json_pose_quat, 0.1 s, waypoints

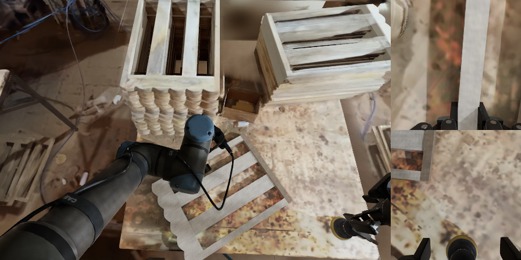R 269 -226 161, 18 13 -97, 62 -79 1, 80. L 429 230 17, 0 0 -100, -81 -58 0, 24. Camera 190 222 835, 41 2 -91, 4 -100 -1
{"right": {"position": [0.269, -0.226, 0.161], "rotation": [0.034, -0.939, -0.325, -0.108], "gripper": 0.080}, "left": {"position": [0.429, 0.230, 0.017], "rotation": [0.002, 0.889, -0.457, 0.000], "gripper": 0.024}}

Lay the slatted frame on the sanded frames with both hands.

{"right": {"rotation": [0.037, -0.940, -0.321, -0.109]}, "left": {"position": [0.429, 0.228, 0.017], "rotation": [0.001, 0.888, -0.459, 0.000], "gripper": 0.000}}
